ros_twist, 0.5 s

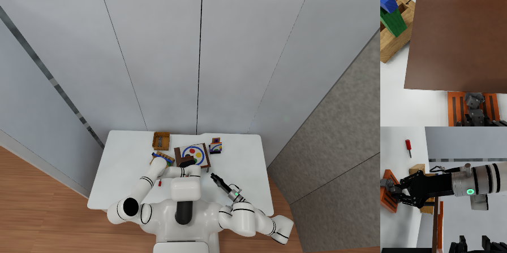R 284 -146 183, 69 73 -2, 2 1 100, 30. L 304 -13 25, 24 7 -97, 30 -95 0, 20. Camera -158 -34 1384, 55 3 -83, 4 -100 -1

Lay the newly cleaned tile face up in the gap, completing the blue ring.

right_twist: {linear: {x: 0.000, y: 0.000, z: 0.000}, angular: {x: 0.00, y: 0.00, z: 0.00}}
right_gripper: {position: 0.030}
left_twist: {linear: {x: -0.002, y: -0.001, z: 0.022}, angular: {x: -0.01, y: 0.00, z: -0.01}}
left_gripper: {position: 0.000}
